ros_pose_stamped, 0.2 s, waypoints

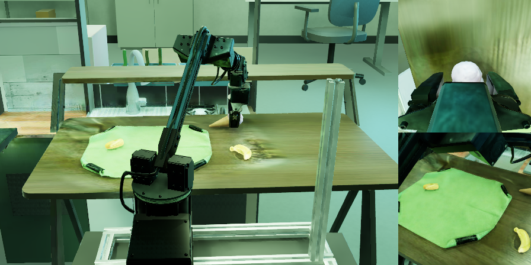R 472 -165 29, 26 -1 -97, -96 5 -26, 55. Camera -663 -38 445, 93 -3 -38, -3 -100 0
pose: {position: {x: 0.4724, y: -0.1655, z: 0.0288}, orientation: {x: -0.684, y: 0.717, z: -0.095, w: 0.092}}
gripper: {position: 0.0550}

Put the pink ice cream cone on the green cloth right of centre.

pose: {position: {x: 0.4729, y: -0.1631, z: 0.0282}, orientation: {x: -0.683, y: 0.716, z: -0.102, w: 0.098}}
gripper: {position: 0.0557}
